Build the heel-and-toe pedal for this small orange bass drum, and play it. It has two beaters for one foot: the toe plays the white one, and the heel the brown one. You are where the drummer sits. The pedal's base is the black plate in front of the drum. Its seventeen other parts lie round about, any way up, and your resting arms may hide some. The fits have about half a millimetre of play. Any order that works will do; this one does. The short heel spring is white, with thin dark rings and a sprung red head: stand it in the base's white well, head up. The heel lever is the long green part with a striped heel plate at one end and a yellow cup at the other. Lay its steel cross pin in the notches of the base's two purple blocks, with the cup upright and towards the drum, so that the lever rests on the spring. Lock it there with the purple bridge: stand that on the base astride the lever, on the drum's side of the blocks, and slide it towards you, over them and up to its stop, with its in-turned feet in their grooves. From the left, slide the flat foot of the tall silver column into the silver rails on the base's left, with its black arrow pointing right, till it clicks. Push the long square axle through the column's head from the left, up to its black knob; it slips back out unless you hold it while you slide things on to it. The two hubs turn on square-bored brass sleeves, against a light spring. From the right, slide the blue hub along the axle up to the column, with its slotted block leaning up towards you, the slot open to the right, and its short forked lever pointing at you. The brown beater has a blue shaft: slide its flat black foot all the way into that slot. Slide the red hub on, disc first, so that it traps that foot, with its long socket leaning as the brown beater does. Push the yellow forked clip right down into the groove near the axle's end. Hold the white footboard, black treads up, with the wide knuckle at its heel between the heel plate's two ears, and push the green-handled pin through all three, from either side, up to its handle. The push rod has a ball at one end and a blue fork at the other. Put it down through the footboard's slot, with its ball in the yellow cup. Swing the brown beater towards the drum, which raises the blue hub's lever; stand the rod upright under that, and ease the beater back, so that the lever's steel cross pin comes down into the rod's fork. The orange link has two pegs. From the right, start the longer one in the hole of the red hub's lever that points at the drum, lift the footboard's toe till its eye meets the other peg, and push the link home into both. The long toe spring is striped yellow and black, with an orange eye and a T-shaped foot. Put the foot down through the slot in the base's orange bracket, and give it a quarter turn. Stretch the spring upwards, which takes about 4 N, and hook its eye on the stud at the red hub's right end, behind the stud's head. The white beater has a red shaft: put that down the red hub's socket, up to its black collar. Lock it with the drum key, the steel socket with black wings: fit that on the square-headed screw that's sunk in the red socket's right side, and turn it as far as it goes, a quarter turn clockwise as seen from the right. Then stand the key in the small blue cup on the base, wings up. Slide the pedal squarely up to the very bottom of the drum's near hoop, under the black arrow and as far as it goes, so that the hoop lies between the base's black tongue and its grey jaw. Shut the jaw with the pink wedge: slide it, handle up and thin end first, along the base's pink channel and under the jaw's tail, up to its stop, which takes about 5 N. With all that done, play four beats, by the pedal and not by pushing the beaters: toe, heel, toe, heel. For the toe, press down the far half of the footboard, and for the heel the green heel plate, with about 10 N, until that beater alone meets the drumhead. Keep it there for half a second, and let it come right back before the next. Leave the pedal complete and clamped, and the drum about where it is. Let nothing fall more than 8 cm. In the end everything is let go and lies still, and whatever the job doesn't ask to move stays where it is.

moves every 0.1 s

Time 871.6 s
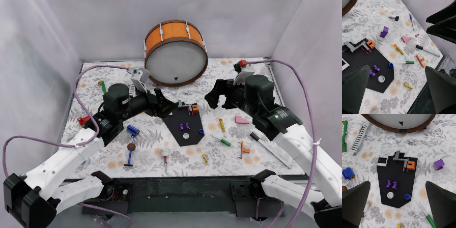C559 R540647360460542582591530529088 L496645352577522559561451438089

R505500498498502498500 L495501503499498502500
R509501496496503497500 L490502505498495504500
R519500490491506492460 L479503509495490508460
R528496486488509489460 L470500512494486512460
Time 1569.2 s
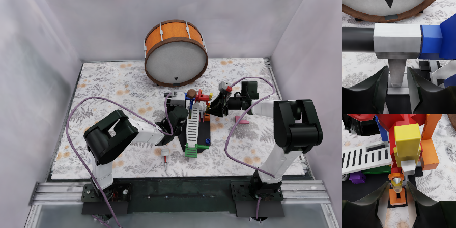C559 R538692372405525518520509597025 L505692380509526596600499490030

hold
R500501498
R500501498
hold
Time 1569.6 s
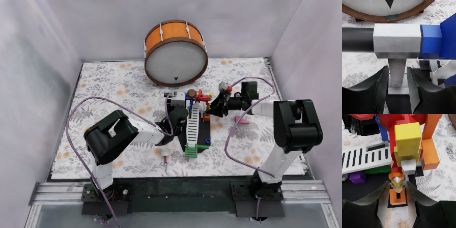C559 R538693372405525518520509597025 L505692380509526596600500490030

hold
hold
R502500500 L501499497
R504500500499501500500 L502498493500501499500
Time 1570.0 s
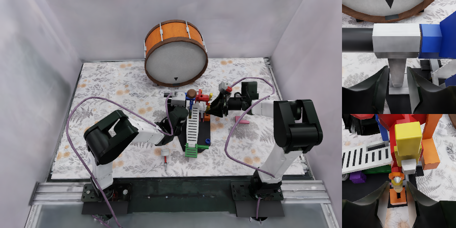C559 R538693371405525518520509597025 L504692379509526596599502490030

R507499500 L501496485
R509498499 L499493480
R512497497 L499489476500500499500
R513495497 L497488477498499499500
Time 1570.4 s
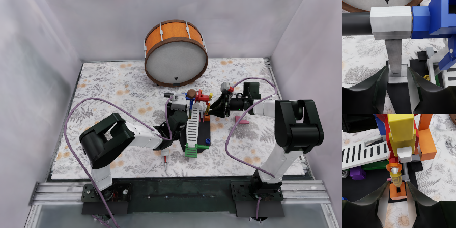C559 R541694371405526519523512597025 L505691373513526596599503486030

R516492497 L492488480493500501500
R519488498502498500500 L488490482488501503500
R527487506504501499500 L483494480483503506500
R534490511504503498500 L483498476478505507500
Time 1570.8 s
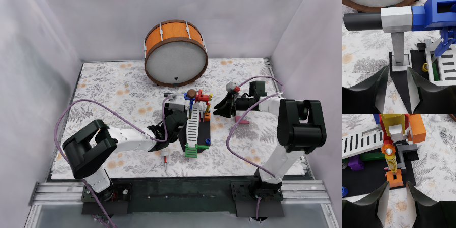C559 R547694371406528521525512596025 L503686368514533593599504484030

R525492508503502499500 L488502483482504505500
R526497511502504498507 L491505487482503504532
R527501513501506496507 L492510489482502503532
R533502519501508495505 L492511489481502503522
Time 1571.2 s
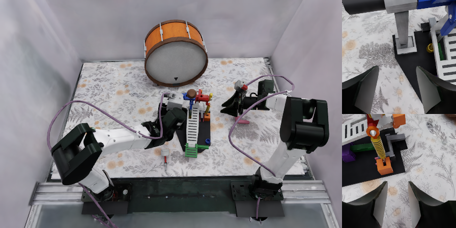C559 R558694375409530528533510594031 L499688361516551585597509477061

R540503523502511493500 L494510490481501502500
R545504524502512492500 L495509491481500501500
R544504521502512491500 L497509491481500500500
R544504522502512490500 L496511489480499501500
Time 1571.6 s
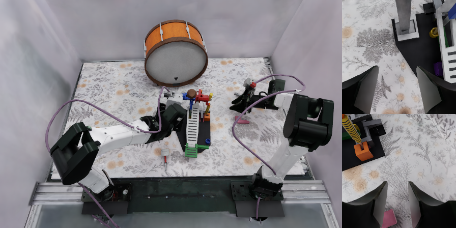C559 R569696380415535539544509589032 L497690359515563576596508474061

R545504521501511490500 L494514487479499501500
R545504521501511491500 L493516486479498502500
R544507524501511491500 L491517484478497502500
R542510525501510491500 L491516481476496502500
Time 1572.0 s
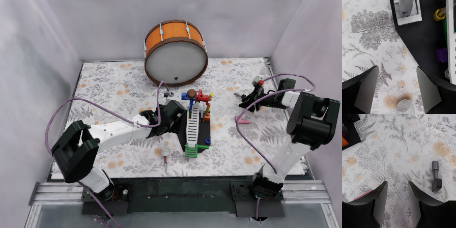C559 R584700385424542549557506582032 L494694354514577562596506472061

R534508524501508492500 L492512483479496502500
R530507529502507493500 L491510480477495502500
R527507532503507494500 L489509476474494502500
R522504529503506495500 L487507472471493502500
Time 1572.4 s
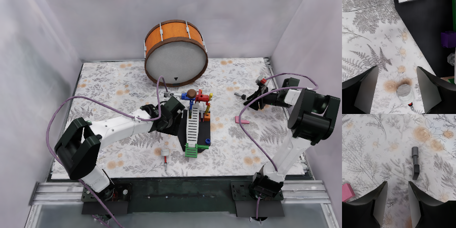C559 R592705391429546554562504578032 L492696348511588546596502472061

R518502524503505496500 L485505469470492502500
R512496517503503496500 L484502465469491503500
R509492514503502497500 L484499464469490503500
R508491511503501497500 L489498472476491503500
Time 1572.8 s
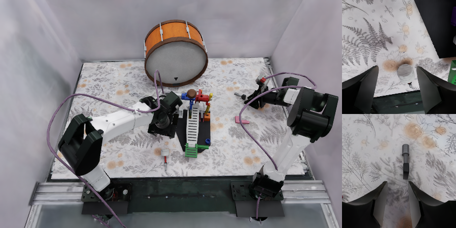C559 R594706394431547555564503577032 L488696341507597523597498478061

R506492510503501498500 L491499474476490503500
R506493509502501498500 L494501475475489503500
R506493508502501498500 L496501481479490503500
R505494507 L499504483478490503500
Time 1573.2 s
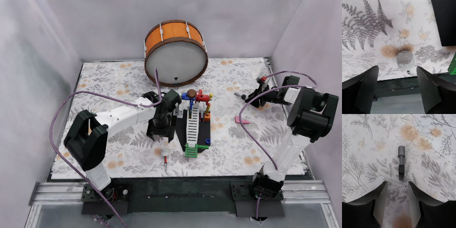C559 R595705396432547556564501577032 L487696336504600508599497483061

R503497504 L501505485479490503500
L502505487480490503500
L502505488480489503500
L502503488481489503500
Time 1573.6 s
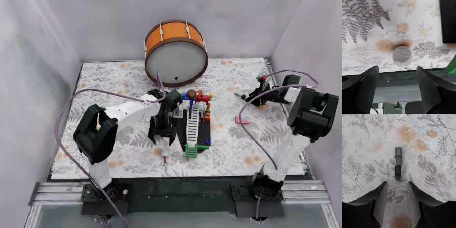C559 R595705397433547557565500576032 L488698333502600491599497490061

L503502489481488503500
L502501490484490503500
L501500490485490503500
L501499491486491503500
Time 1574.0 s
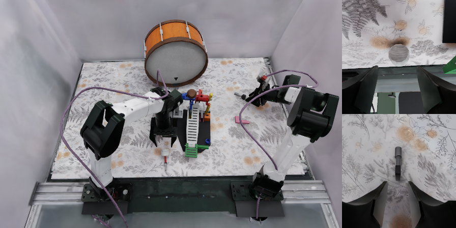C559 R595705397433547557565500576032 L489700331501598481600498495061

L501498493488492503500
L500498495490493503500
L498498495492494503500
L498497496493495503500
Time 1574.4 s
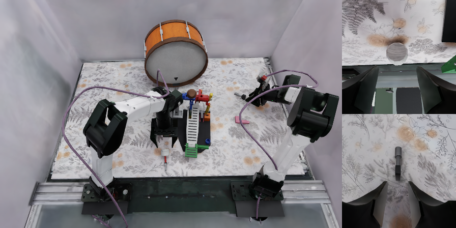C559 R595705397433547557565500576032 L490700330501597477600498497061

L498497497494495503500
L498497497494495502500
L498498497495495502500
L497499497496497502500
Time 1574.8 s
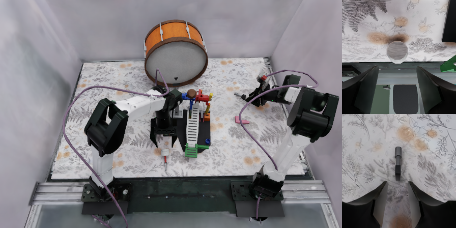C559 R595705397433547557565500576032 L490700330501597474600499501061

L499499498498498501500
hold
hold
hold
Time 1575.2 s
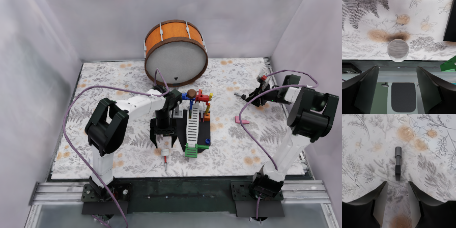C559 R595705397433547557565500576032 L489699330500596472600500503061

hold
R498501500 L500501500
R496503501 L500503499500501500500
R494504503 L500506498
R493505504 L500509497
R493505505 L500510497
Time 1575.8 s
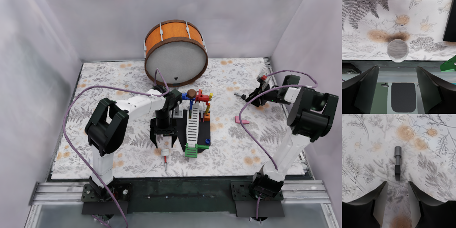C559 R596705397433547557566502575032 L489700330501596472600500503061

R491504506 L500513496
R489505507 L500515494
R489505506 L500515493
R490506506 L500516493
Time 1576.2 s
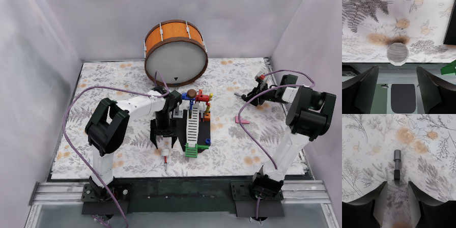C559 R594706398433547557566502575032 L489701330501596472600500503061

R490506506 L501516493
R490505506 L501516493
R489505507 L501516492
R489505507 L501516492
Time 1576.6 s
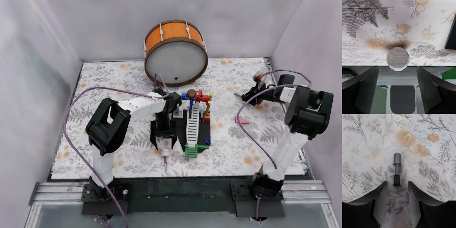C559 R592707400433547557566502575032 L489704329501596472600500504061

R490505506 L500515492
R490505507 L501516492
R490505507 L501516492
R490504507 L501516492
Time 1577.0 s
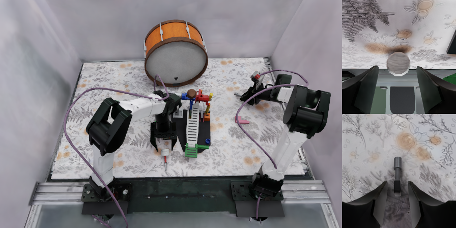C559 R590709401433547557566502575032 L489706329501596472600500504061

R491504506 L501514492
R492503506 L501513492
R494502505 L501511492
R495501504 L501509492
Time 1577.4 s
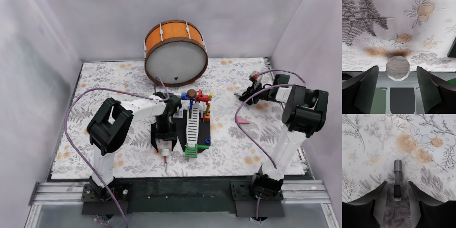C559 R589710402433547557566503575032 L489708329501596472600500504061

R495500503 L500508493
R495500503 L500508493
R495500502 L500508492
R497501501 L500508492
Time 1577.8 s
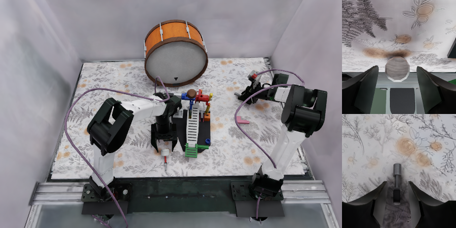C559 R588709403433547557565500576032 L489709328501596472600500504061

R499501499 L499507493
R500502498 L500504497
R500502497
R500502497
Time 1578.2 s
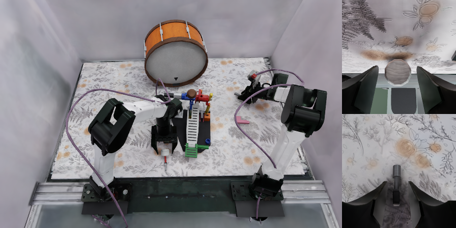C559 R588709403433547558565500576032 L489710327500596472600500503061

R500502497
hold
hold
hold
R500500499499500500469 L500499500500500500460
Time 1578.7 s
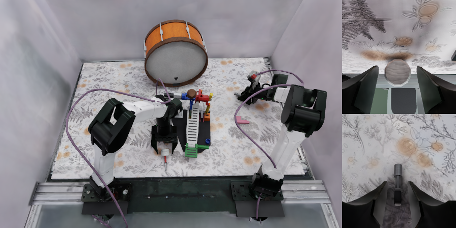C559 R588710403433547557565500576026 L489710327500596472600500503055

R501500499499500500469 L500499500500500500460
R500500500499500500481 L500499500500500500460
R500500500499500500493 L499499500500500500463
R500500499499500500493 L500499500500500500463
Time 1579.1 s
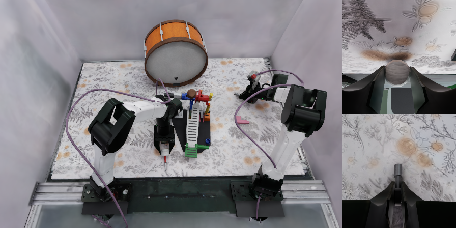C559 R588710403433547557565500576009 L489710327501596472600500503038

R500500500500500500493 L500499500500500500463
R500500500
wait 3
R501496499 L499495500
R501492499 L499491500
R500482499 L499480500500501500490
R500472499 L500469499
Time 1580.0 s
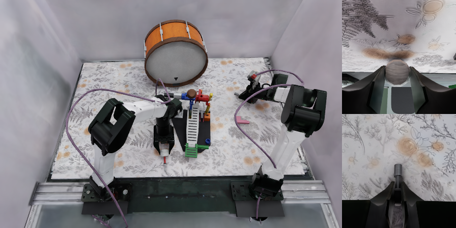C559 R588710403433547557565501576009 L489710326500596471600501503038

R497463499504498499493 L500457494498505497490
R494454500510496498493 L500448488496508495490
R489448502519493496493 L500445479493512491490
R483448501525490494493 L500445472491516489490
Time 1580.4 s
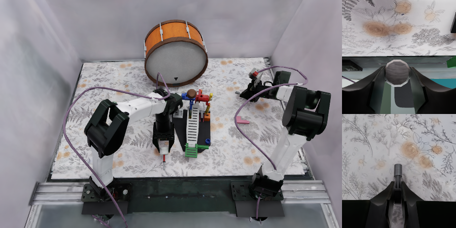C559 R587703401433548557565500576009 L489698324501594466600498498038

R477453496528487494493 L506453473493519485490
R473455495531485494493 L512460478496520482490
R472454495533484494493 L518466485500520479490
R473451494535484494493 L521469489503520477490
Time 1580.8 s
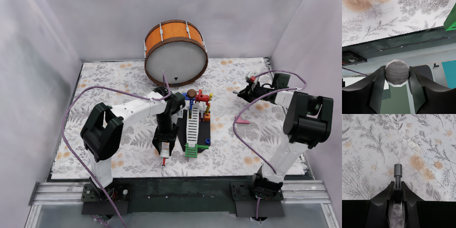C559 R581696396430541558557483580009 L492690317507592461597485482038

R473448493537484494493 L522470491504520475490
R472448491537483494493 L524470492505521474490
R472450488537483494493 L525469493507521473490
R472451486537483493493 L527469494508521472490
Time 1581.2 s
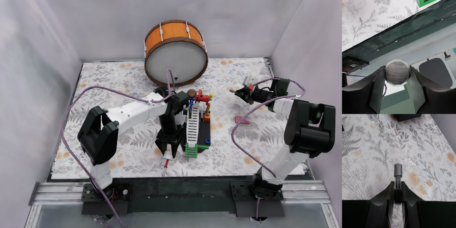C559 R574688392425531559546460579009 L497684314516590460588469465038

R472453482537484493493 L527469494508521472490
R472453480536484493493 L527468494508521472490
R472454477536484493493 L525469497509521472490
R473455475536484493493 L523469499510521472490
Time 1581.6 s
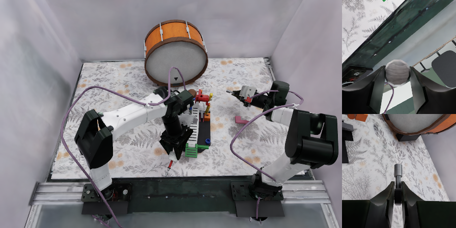C559 R568682387421522557536442573009 L501679311525588459575456451038

R473458472536484493493 L519470504512520472490
R473461470536484493493 L517470509513520472490
R474462467536485493493 L516470511515520472490
R474464465536485493493 L516470513516521472490
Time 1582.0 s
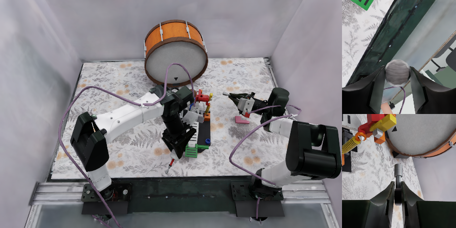C559 R562675378415513551525424560009 L504674311534585460557448436038

R475465464536486492493 L518473517518520472490
R476467464536486492493 L521475522520518473490
R475473472535486492493 L525478529522516473490
R475479479535487493493 L527478535524514473490
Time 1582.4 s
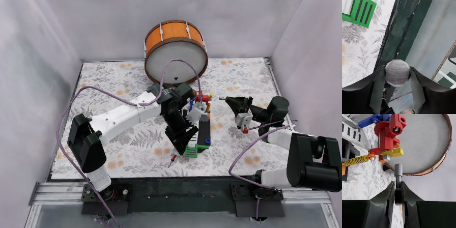C559 R554669368410505543513408537009 L508672315543583464533449421038

R474486491534487494493 L528477539526513473490
R474493499533488494493 L529475542527512473490
R479494501529491495493 L529471543529512474490
R483490500526493496493 L529468544530512474490
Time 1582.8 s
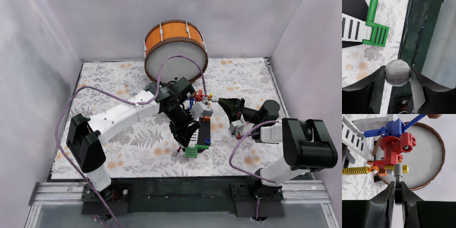C559 R547672368406502534505402520009 L513671323553580473517459410038

R490483499522496498493 L529465545531511475490
R494483499517497498493 L528463546532510475490
R497485499513498499493 L528460546533510476490
R497487499510499499493 L527457547534509477490
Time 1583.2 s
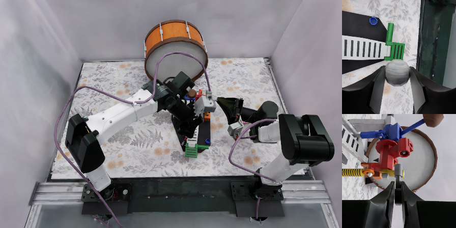C559 R546670368405499532504401510009 L519668331563575483502476403038

R497488499509499499493 L525454548535508477490
R498490499508499499493 L524451549536508478490
R498491499506499499493 L523447549536507478490
R499493500505499500493 L522445548537506479490
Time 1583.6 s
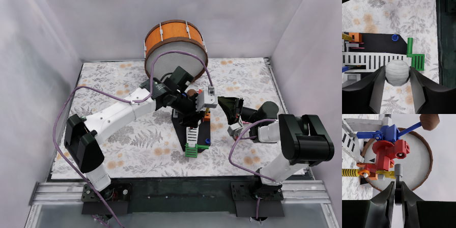C559 R545669367405499531503400505009 L524663340572569493492498400038

R499495501503500500493 L520443546536505480490
R499496501 L517443542535505481490
L514444538531503482490
L512445534529502484490
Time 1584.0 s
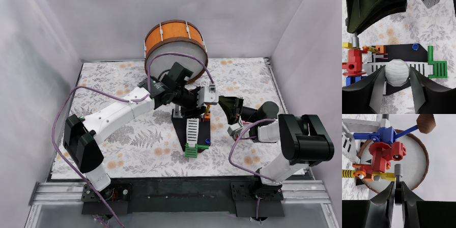C559 R545667367405498530503400502009 L528659347578563500487516402038

L510447530526501485490
L508450527524501486490
L507451525522500487490
L505452524520500488490
